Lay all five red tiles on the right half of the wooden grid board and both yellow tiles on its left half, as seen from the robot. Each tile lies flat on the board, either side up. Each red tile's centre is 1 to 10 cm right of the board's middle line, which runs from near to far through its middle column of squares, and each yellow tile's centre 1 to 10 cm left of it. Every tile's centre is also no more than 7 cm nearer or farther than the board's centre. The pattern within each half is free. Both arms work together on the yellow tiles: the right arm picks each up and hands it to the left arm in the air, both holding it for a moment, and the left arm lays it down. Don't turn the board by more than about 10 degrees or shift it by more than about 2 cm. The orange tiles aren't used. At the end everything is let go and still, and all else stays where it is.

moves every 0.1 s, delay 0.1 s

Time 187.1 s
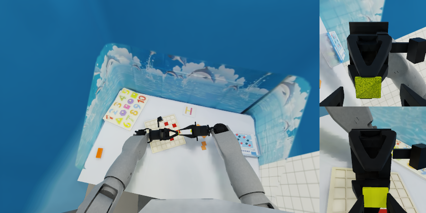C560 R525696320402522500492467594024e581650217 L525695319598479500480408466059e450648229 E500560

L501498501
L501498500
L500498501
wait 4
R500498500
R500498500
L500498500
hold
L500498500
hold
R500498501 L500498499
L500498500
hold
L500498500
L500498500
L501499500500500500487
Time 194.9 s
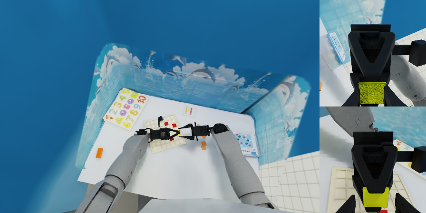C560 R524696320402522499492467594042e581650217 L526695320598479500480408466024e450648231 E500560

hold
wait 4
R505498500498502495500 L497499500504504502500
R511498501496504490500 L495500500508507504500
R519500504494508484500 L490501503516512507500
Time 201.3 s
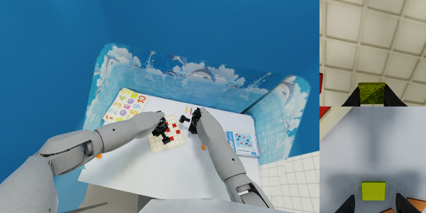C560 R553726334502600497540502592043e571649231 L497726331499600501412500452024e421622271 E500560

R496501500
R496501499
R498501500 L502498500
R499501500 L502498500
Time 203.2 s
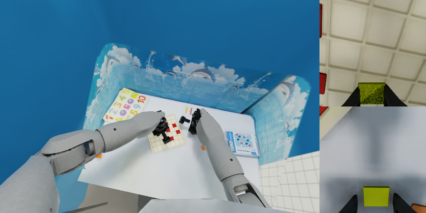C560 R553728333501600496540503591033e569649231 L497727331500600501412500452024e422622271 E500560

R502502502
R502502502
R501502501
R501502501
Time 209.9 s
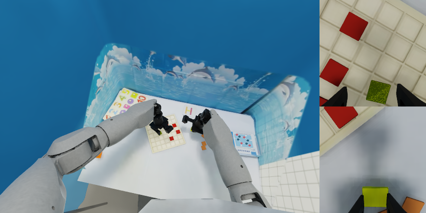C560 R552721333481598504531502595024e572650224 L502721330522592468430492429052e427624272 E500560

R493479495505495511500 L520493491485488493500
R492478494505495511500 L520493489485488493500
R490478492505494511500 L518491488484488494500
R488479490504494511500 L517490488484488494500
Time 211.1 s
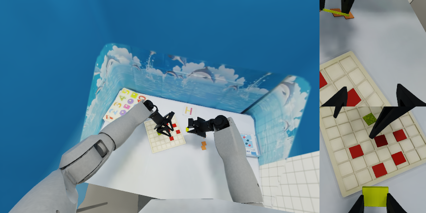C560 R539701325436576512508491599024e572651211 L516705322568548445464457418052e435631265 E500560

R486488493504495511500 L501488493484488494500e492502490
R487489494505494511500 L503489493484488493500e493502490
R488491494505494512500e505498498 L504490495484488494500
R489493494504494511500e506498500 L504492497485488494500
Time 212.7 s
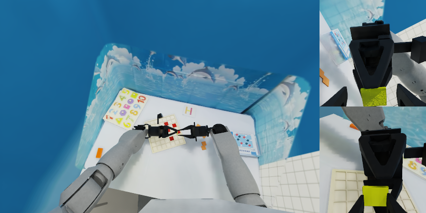C560 R522696319402522499492467594024e576651216 L524694321598482495482410461052e436644240 E500560

R506498502 L503499497495497498500
R502498501 L501497499
R500497501 L501497500
R499497501 L501497502
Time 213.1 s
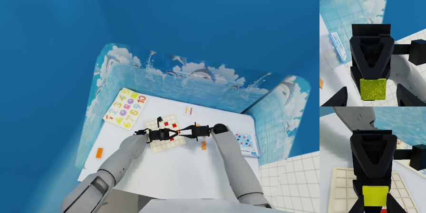C560 R524696319403523500492467594024e579650217 L525696319598480501481408466052e438645235 E500560

R500497501 L501497501
R500498500 L501497501
L501497500
hold
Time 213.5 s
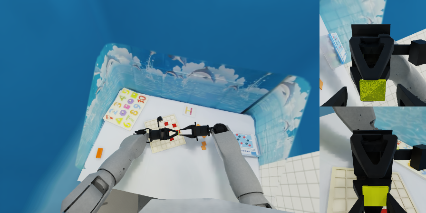C560 R524696320403522500492467594024e579650217 L525695320598480501481408466052e438645236 E500560

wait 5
R500498500
R500498500
hold
hold
hold
R500498500
hold
R500498500
hold
hold
hold
hold
L500499500500500500467
L500499500500500500467
L500499500500500500480
hold
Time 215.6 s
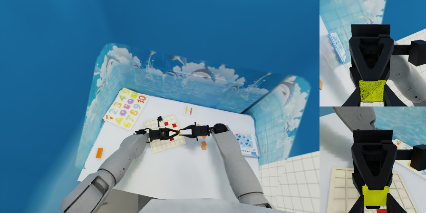C560 R524696320403522500492467594024e579650217 L525695320598480501481408466023e438645236 E500560

hold
hold
L500498500500500500506
L500498500
hold
hold
L499498500
hold
hold
hold
hold
hold
hold
L500498501
L501498501
hold
hold
hold
hold
hold
L500498500
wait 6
R500498500500500500522
R500498500500500500522
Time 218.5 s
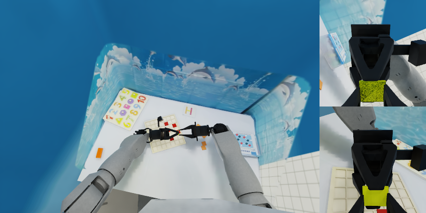C560 R524696320403522500492467594027e579650217 L525695320598480501481408466024e438645236 E500560

R500499500500500500514
hold
R500498501
R500498500
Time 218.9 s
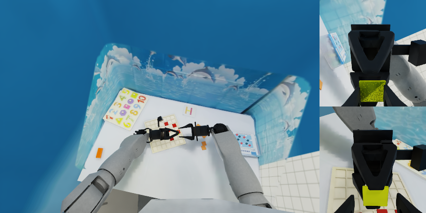C560 R524696320403522500492467594044e579650217 L525695320598480501481408466024e438645236 E500560

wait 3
R509496500 L497499500504503502500
R519494500 L494500500509507504500
R526494500 L490501504516512507500
R532493501e532494500 L485501509520515509500
R525494500e532493500 L482502515522516510500
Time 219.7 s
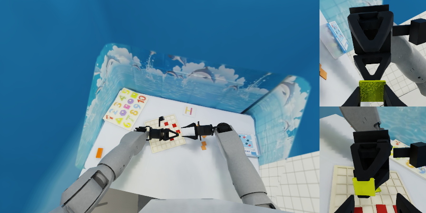C560 R530694320402521500492467594044e583650217 L524697317598487485481412456024e437643242 E500560

R520496499 L481502518522516509500
R512497501 L481506520522516509500
R502497500 L481509520522516509500
R498498500e511496501 L482511523521516509500
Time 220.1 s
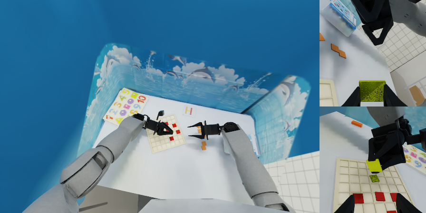C560 R537693320403523500492466594044e591648217 L516701322592508462480426436024e436636258 E500560

R499497500e513495502 L486509524521517509500
R502499499 L488509524521517509500
R506498502 L488508524522517508500
R499498500 L488510522521516508500
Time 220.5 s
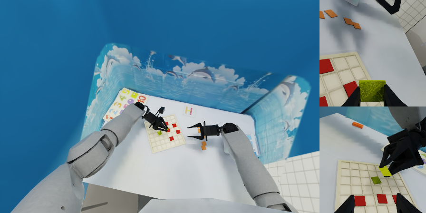C560 R537693320403522500492467594044e593648217 L509707329578533447471444422024e441629271 E500560

R496498499 L487512520521516509500
R497498500 L489512518521517509500e501481520
R500497501e509496502 L489511516521517509500e496482517
R500497501e509496502 L489508517521517509500
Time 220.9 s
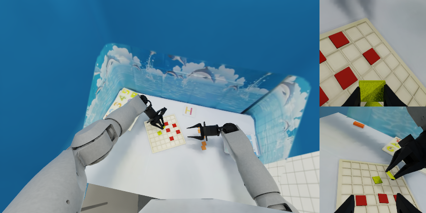C560 R536694319403522499492467594044e594648217 L503715335558558444458463417024e443623279 E500560

R502498500 L490507516522517508500
R502498501 L487509511521517509500
L488510508521517509500
L489509506521517509500
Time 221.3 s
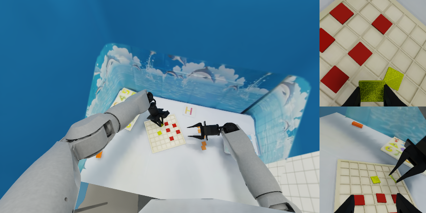C560 R537693320403523500492467594044e595647217 L500719341537581454442482421024e439618283 E500560

L491508504520517509500
L493506504520517509500
L493504506521517509500
L495502505521517508500
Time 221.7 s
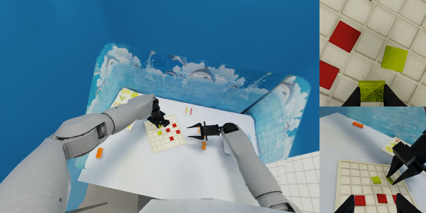C560 R536693319403523499492467594044e595647217 L497724342516595473425494434024e431616283 E500560

L495502503520516508500e484499493
L495501502516513507500e489504490
L498502500512509505500
L499504493504504502500
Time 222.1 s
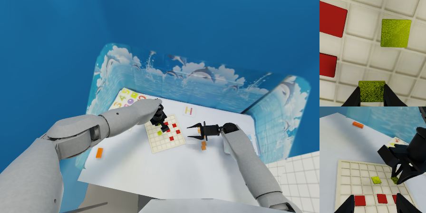C560 R536693319403523499492467594044e596647217 L495724346502600498413501450024e426615282 E500560

L499503494
L499500497
L499499500
hold
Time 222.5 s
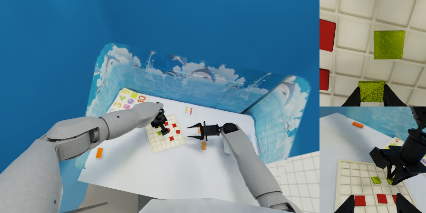C560 R536693319403523500492467594044e596647217 L495726344500600500412500453024e426615281 E500560

hold
hold
L499498500
L499498500
L499498500
hold
L501498500
hold
L501498500
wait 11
L500498500500500500519
L500498500500500500519
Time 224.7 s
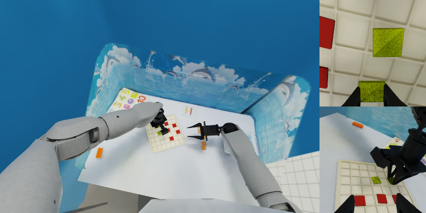C560 R536693319403523500492467594044e596647217 L495726344500600500412500452026e425615281 E500560

L500499500500500500513
hold
hold
L499498500
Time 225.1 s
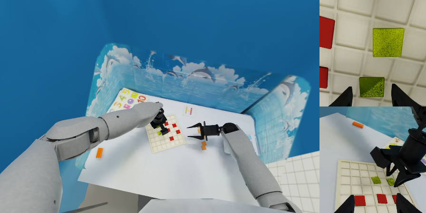C560 R536693319403523500492467594044e596647217 L495726344500600500412500452041e425615281 E500560

hold
L504489502
L508480505
L517469510
L523462518e507494507
L523463521e511495507
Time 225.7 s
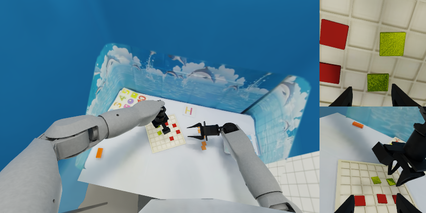C560 R536693319403523500492467594044e596647217 L498720344500600498412499452041e426614282 E500560

L524471516
L517485505
L512489503
L506493501
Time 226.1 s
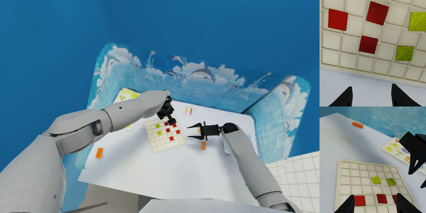C560 R536693319403523500492467594044e596647217 L505709352501600501412501452041e429612285 E500560

L502496501
hold
hold
hold
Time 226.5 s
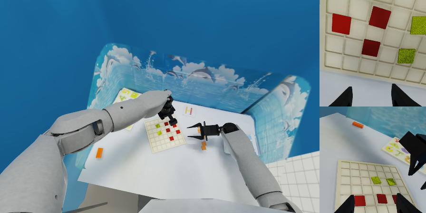C560 R536693319403523500492467594044e596647217 L506709351501600500412501452041e430613285 E500560

hold
hold
hold
hold
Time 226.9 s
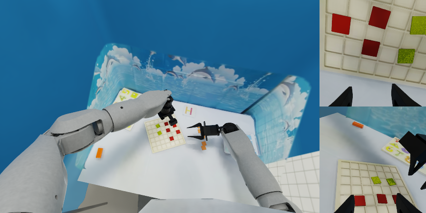C560 R536693319403523500492467594044e596647217 L506709351501600500412501452041e430613285 E500560

hold
hold
hold
hold
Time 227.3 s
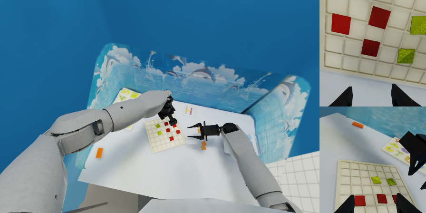C560 R536693319403523500492467594044e596647217 L506709351501600500412500452041e430613285 E500560

hold
hold
hold
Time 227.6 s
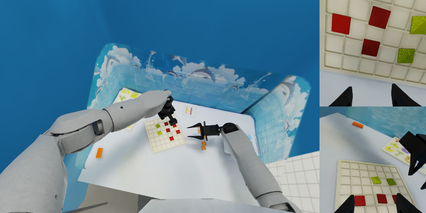C560 R536693319403523500492467594044e596647217 L506709351501600500412500452041e430612285 E500560

hold
hold
hold
hold
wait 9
done
